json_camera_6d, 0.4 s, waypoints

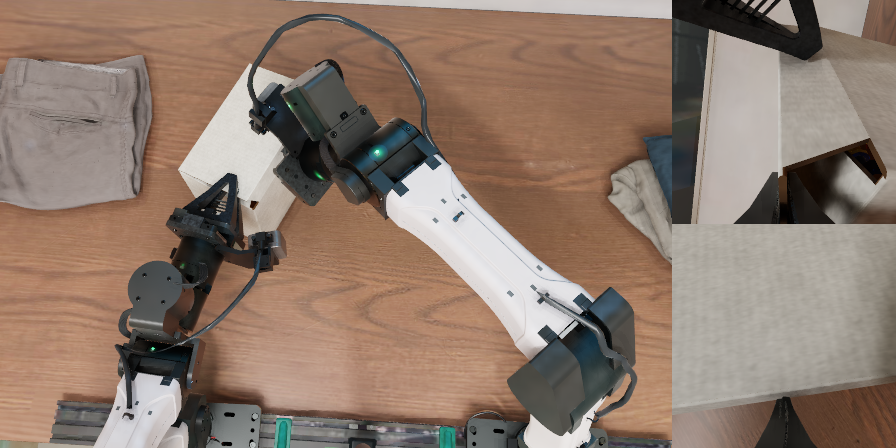R -59 -88 761, -46 -9 88, 60 -76 23, 0. L -137 -51 747, 31 -89 33, 16 39 91, 3. Camera 921, 0 -30 -96
{"right": {"position": [-0.059, -0.088, 0.761], "rotation": [-0.653, -0.640, -0.406, 0.602, -0.763, 0.234], "gripper": 0.000}, "left": {"position": [-0.137, -0.051, 0.747], "rotation": [0.938, 0.225, -0.265, 0.161, 0.392, 0.906], "gripper": 0.003}}

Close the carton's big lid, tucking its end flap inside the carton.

{"right": {"position": [-0.062, -0.092, 0.760], "rotation": [-0.646, -0.639, -0.416, 0.607, -0.762, 0.227], "gripper": 0.000}, "left": {"position": [-0.133, -0.051, 0.744], "rotation": [0.925, 0.246, -0.290, 0.173, 0.407, 0.897], "gripper": 0.000}}
